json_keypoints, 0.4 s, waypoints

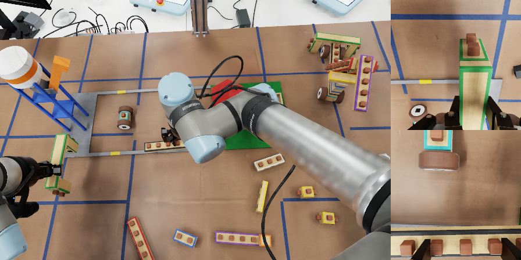R 491 46 64, 0 0 -100, 8 -100 0, 77. L 380 406 172, 34 4 -94, -3 100 3, 31. Camera 192 -19 828, 41 5 -91, 0 -100 -5
{"right": {"points": [491.8, 46.0, 184.5, 487.5, 94.3, 64.5, 495.2, -2.6, 64.5]}, "left": {"points": [339.3, 401.5, 285.2, 378.9, 431.3, 173.0, 380.5, 380.2, 171.6]}}

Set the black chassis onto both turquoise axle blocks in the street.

{"right": {"points": [580.5, 147.6, 210.5, 578.7, 175.8, 90.5, 581.5, 118.7, 90.6]}, "left": {"points": [339.2, 401.3, 285.1, 379.3, 415.9, 172.5, 380.0, 395.5, 172.0]}}
